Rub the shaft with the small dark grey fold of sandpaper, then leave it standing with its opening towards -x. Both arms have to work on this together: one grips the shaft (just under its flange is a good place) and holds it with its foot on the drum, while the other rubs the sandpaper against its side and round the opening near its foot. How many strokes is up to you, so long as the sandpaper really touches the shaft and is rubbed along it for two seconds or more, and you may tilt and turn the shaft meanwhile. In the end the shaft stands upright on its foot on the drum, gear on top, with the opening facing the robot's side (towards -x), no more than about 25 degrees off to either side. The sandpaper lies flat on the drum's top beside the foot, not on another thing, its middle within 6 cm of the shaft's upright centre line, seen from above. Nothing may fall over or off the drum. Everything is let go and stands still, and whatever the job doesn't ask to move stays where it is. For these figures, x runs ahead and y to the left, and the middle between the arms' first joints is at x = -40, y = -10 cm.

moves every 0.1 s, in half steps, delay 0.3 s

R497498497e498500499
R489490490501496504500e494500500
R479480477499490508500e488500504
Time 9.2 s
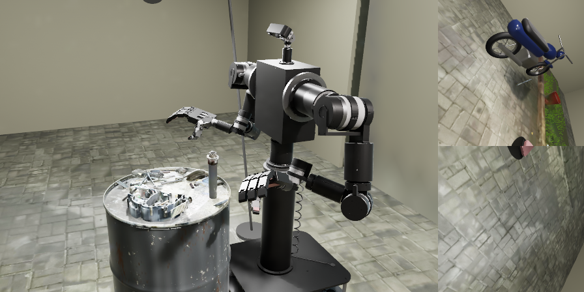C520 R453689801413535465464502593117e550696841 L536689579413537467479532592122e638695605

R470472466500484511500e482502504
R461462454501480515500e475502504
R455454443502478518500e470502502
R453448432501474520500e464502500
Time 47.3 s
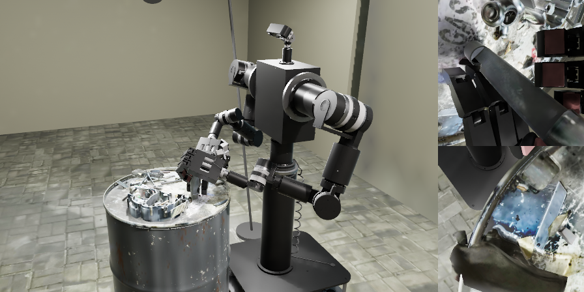C520 R495710705560561448421555473117e548691794 L471681667474469591593468516028e607698612

hold
hold
hold
R505496504
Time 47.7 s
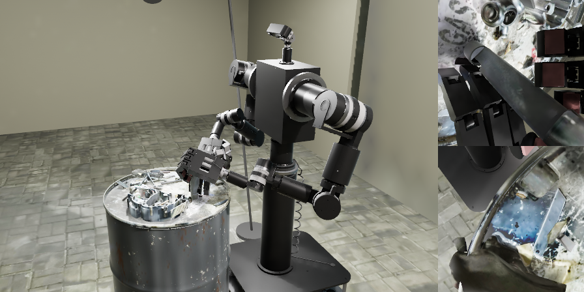C520 R496710704560561448421555473117e550691794 L471681667474469591593468516028e606698612

R507492509
R505488515 L498494493504506501500
R501484520 L498488489506512500500
R494472528 L497490486502518501500
R489462534 L498494489502520501500
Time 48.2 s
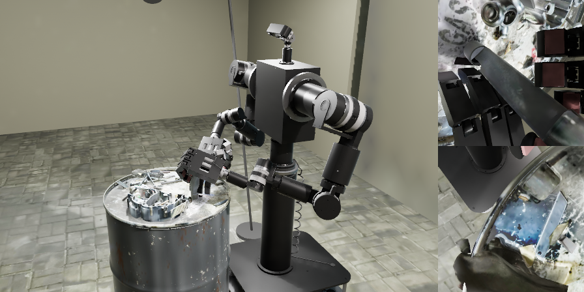C520 R497708706560561448421555473117e550691794 L471681667476467591594467513028e605697607

R484452543 L494500487500524500500
R479446552 L495500490497530501500
R476450553 L493502489495534502500
R476456553 L493502491495534502500
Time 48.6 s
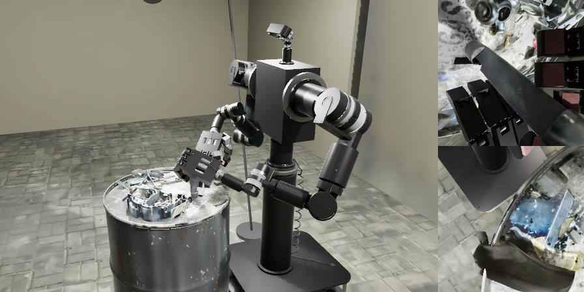C520 R496701714561561448421556473117e547691794 L471679665490464593594466497028e594690588

R470458557 L493502491495530502500e447470489
R463460561 L495504496495528502500
R462466556e455488483 L496510499497524501500
R463468555e461484477 L494510500497518503500
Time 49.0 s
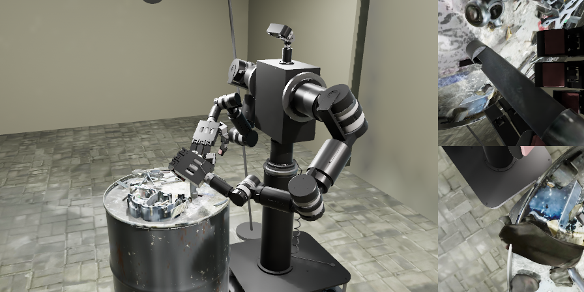C520 R491691726561560449422556473117e538691793 L470678663514464592591467473028e578678571

R475474538 L496510501497512501500
R480484527 L496510501497508501500
R489494513 L498504499
R497498503e502494488
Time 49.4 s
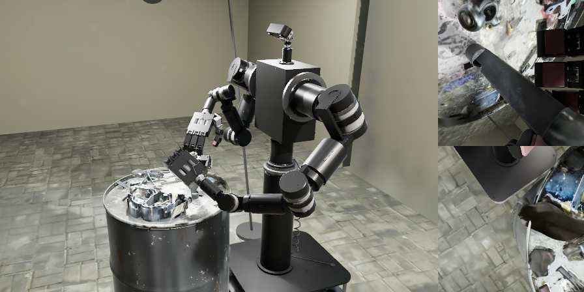C520 R484685737560561448421555473117e529689791 L470680663528465589586467460028e572678576

Re505496487
hold
hold
hold
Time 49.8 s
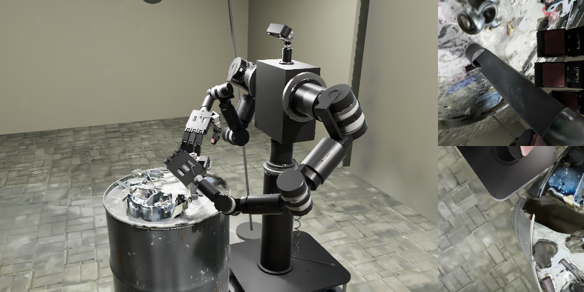C520 R483684738560561448421555473117e527689790 L470681663530466589585467459028e571678577

L501500504
L500500506498500499500
L501500509494500500500
L500500511494500500500
L499500508
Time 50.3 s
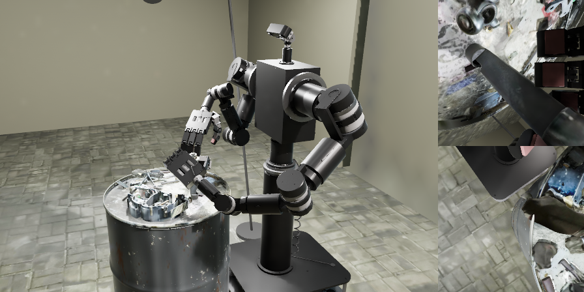C520 R483684738560561448421555473117e527688790 L470681664530466589585467459028e571678577

L501500504497500501500
hold
hold
hold
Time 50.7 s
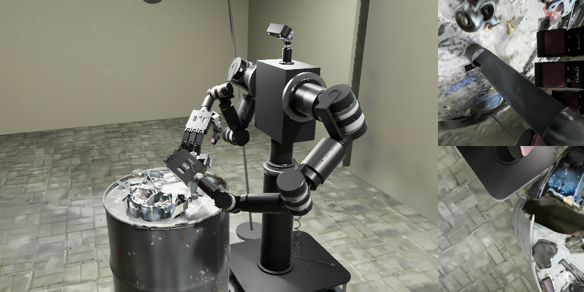C520 R483684738560561448421555473117e527688790 L470681666530469590585466460028e571677576

hold
L500500500498500499511
L500500500498500499511
L500500500500500500517
L501500498500500500513
L503502497500500500518
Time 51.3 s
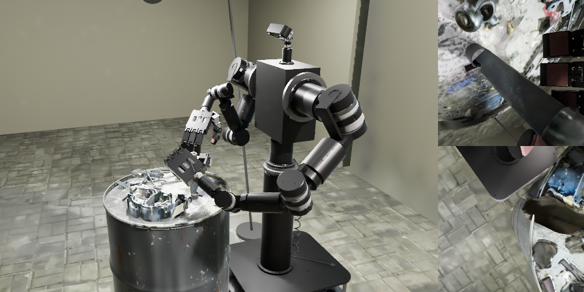C520 R483684738560561448421555473117e527688790 L470680666530470591585465461040e571677576

L503502497500500500513
L502502494500500500513
L503500491500500500508
L497500484500496500505
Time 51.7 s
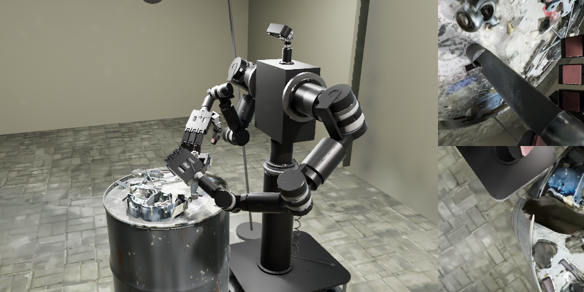C520 R483684738560561448421555473117e527688790 L470680665530470591585465461068e571677575

L489500477500492500500
L480500467500484500500
L474498461500478500500
L477496458500478500500
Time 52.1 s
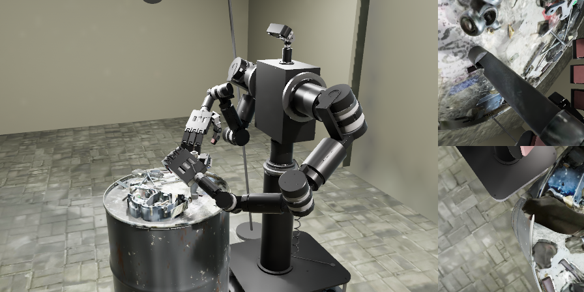C520 R483684738560561448421555473117e527688790 L469680662527470591586466463079e573678575

L482496457500478500500
L491492454501476498506
L499488451501476498506e550516491
L506482443500476500506e555514490
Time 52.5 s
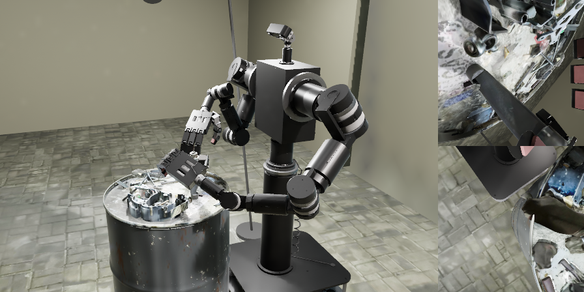C520 R483684738560561448421555473117e527688790 L464679653512470595591466478079e580681575

L509476440503476499500
L509476440503476499500
L510478444500476500500
L508484460500482500500
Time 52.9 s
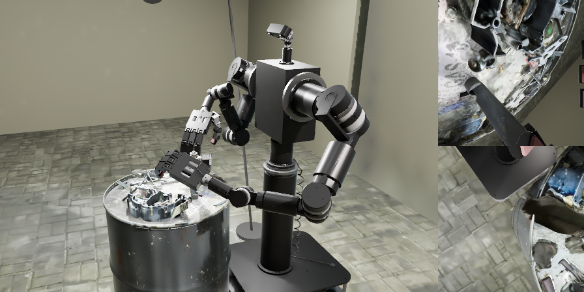C520 R483684738560561448421555473117e527688790 L464674641493470595594466496090e590685576

L507490475501490498500
L504496489e510500497
hold
hold
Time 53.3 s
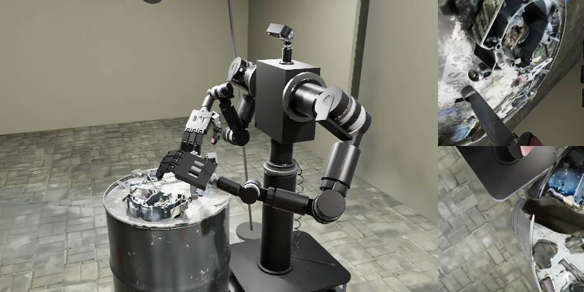C520 R483684738560561448421555473117e527688790 L466670632481470593593465508090e598689580

hold
hold
hold
hold
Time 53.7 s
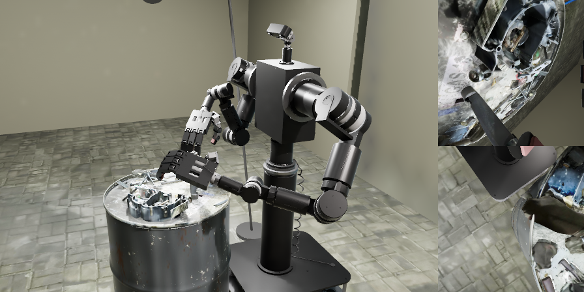C520 R483684738560561448421555473117e527688790 L466670631480470593593465508090e599689580

hold
hold
hold
hold
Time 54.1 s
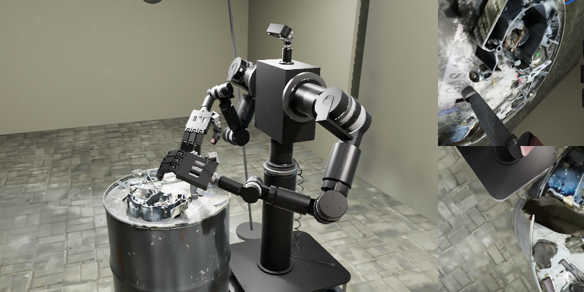C520 R483684738560561448421555473117e527688790 L466670632480470593593465508090e599689580

hold
hold
hold
hold
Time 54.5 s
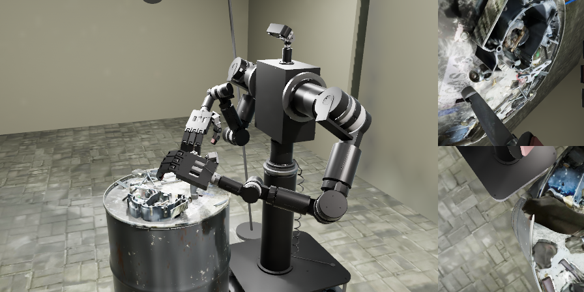C520 R483684738560561448421555473117e527688790 L466670632480470593593465508090e599689580

done
